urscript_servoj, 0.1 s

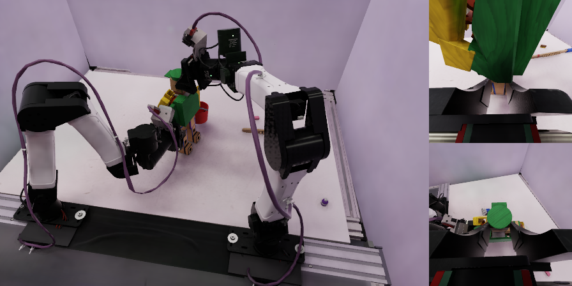R joints 27 86 71 -6 -43 -18, 341 -18 275, 31 92 -25, 95 -31 5, 47. L joints -63 109 34 73 -48 -3, 305 0 102, 97 -24 -2, -24 -97 2, 32. Camera -346 -219 727, 70 11 -71, 15 -99 0
servoj([0.4657, 1.4979, 1.2394, -0.1077, -0.7466, -0.3179]) # right
rq_move(128) # right
servoj([-1.1014, 1.9030, 0.5889, 1.2757, -0.8455, -0.0609]) # left
rq_move(169) # left

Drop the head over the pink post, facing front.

servoj([0.4638, 1.5054, 1.2419, -0.1238, -0.7477, -0.3208]) # right
rq_move(166) # right
servoj([-1.0976, 1.9183, 0.6001, 1.2591, -0.8324, -0.0621]) # left
rq_move(202) # left
